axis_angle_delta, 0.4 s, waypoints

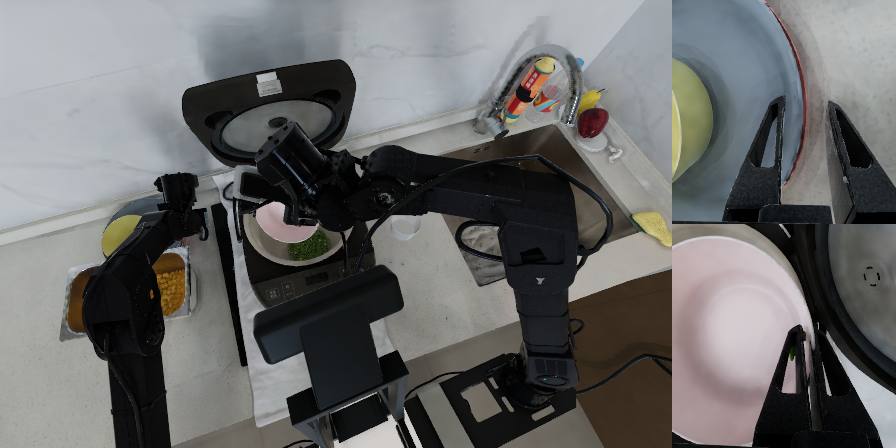R 416 -25 316, 72 16 -68, 66 -45 60, 4. L 578 244 40, 54 28 -79, -2 -94 -34, 23. Camera 133 8 759, 37 -15 -92, -36 -93 1

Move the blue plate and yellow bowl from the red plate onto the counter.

right position: -3.0 2.5 -2.6; rotation: 0.64 0.72 -0.27 24.2; gripper: 0.0
left position: -0.1 0.1 -0.1; rotation: 0.39 0.80 -0.45 0.5; gripper: 2.3
